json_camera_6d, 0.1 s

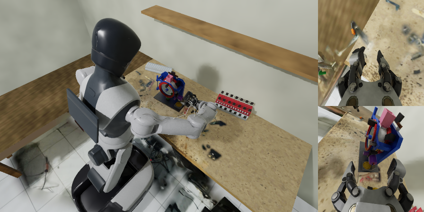R 209 -70 1284, -64 -40 66, 61 -78 12, 100. L -374 -285 1573, 1 -8 100, 98 22 1, 32. Camera 1164, 0 -63 -77
{"right": {"position": [0.209, -0.070, 1.284], "rotation": [-0.465, -0.482, -0.743, 0.612, -0.781, 0.124], "gripper": 0.100}, "left": {"position": [-0.374, -0.285, 1.573], "rotation": [0.216, -0.973, -0.079, 0.976, 0.216, 0.009], "gripper": 0.032}}

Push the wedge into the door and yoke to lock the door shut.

{"right": {"position": [0.209, -0.070, 1.284], "rotation": [-0.465, -0.482, -0.743, 0.612, -0.781, 0.124], "gripper": 0.100}, "left": {"position": [-0.400, -0.300, 1.593], "rotation": [0.160, -0.987, -0.033, 0.987, 0.159, 0.014], "gripper": 0.033}}
